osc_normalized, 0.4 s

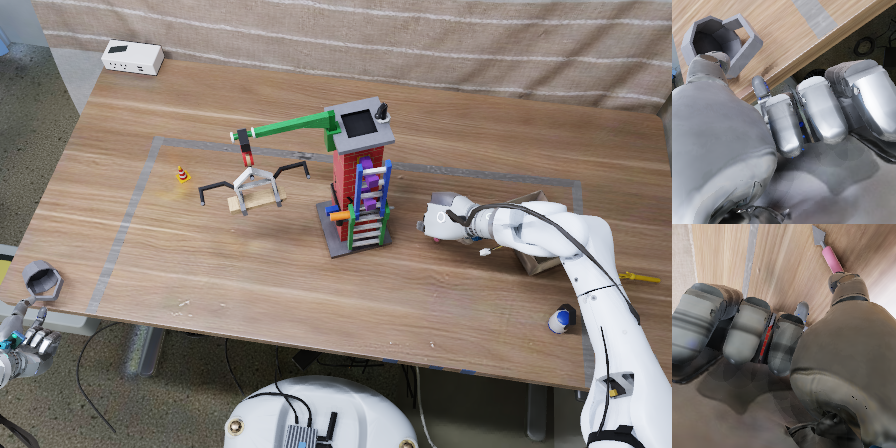R 597 -222 100, 52 -20 -83, -37 -93 -1, 32, tips -50 -142 234, -48 -183 234, -20 -143 134, 1 -143 131, 21 -149 124. L 352 586 44, 98 -9 -16, -18 -13 -98, 29, tips -65 146 219, -65 185 219, -32 149 122, -11 151 120, 9 156 112. Camera 32 -62 1116, 47 6 -88, 12 -99 0

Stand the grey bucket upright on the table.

[0.000, 0.000, 0.000, 0.000, 0.000, 0.000, 0.34, 0.000, 0.000, 0.000, 0.000, 0.000, 0.000, 0.000, 0.000, 0.000, 0.000, 0.000, 0.000, 0.000, 0.000, 0.000, 0.067, -0.001, -0.005, 0.010, 0.012, -0.013, 0.41, 0.000, 0.000, 0.000, 0.000, 0.000, 0.000, 0.000, 0.000, 0.000, 0.000, 0.000, 0.000, 0.000, 0.000, 0.000]
